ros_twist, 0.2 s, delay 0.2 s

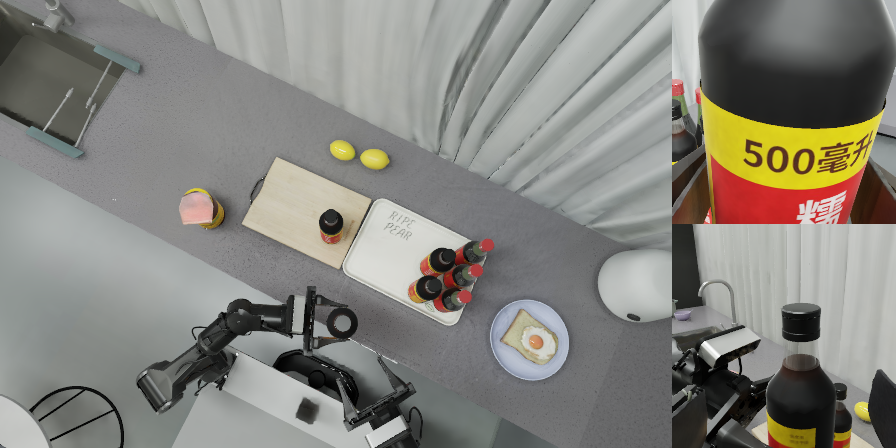R 173 -61 469, 59 81 0, 81 -59 -1, 79. L 243 12 353, 38 -91 -16, -92 -38 0, 64. Camera 228 19 1418, 19 9 -98, 43 -90 0

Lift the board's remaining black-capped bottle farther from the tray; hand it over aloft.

right_twist: {linear: {x: -0.003, y: 0.000, z: 0.000}, angular: {x: 0.00, y: 0.00, z: 0.00}}
right_gripper: {position: 0.080}
left_twist: {linear: {x: -0.004, y: 0.001, z: 0.005}, angular: {x: -0.03, y: -0.02, z: -0.01}}
left_gripper: {position: 0.024}
